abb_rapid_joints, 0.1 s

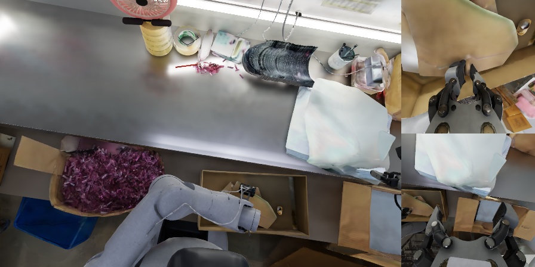R joints 73 -16 -50 -66 7 -26 80, 445 -617 267, 44 -2 -90, 20 -97 12, 120. L joints 168 117 -148 -78 -104 43 4, 200 -224 -64, -3 -23 -97, -13 -96 23, 8. Camera 300 59 1071, 19 -3 -98, 16 -98 6
T_ROB_R: MoveAbsJ [73.2,-15.7,-50.1,-66.2,6.8,-25.8,80.1], vmax, fine, tool0;
T_ROB_R: g_MoveTo 120.0;
T_ROB_L: MoveAbsJ [168.3,117.4,-148.4,-77.9,-104.4,42.7,4.5], vmax, fine, tool0;
T_ROB_L: g_MoveTo 8.2;

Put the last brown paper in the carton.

T_ROB_R: g_MoveTo 120.6;
T_ROB_L: g_MoveTo 37.2;
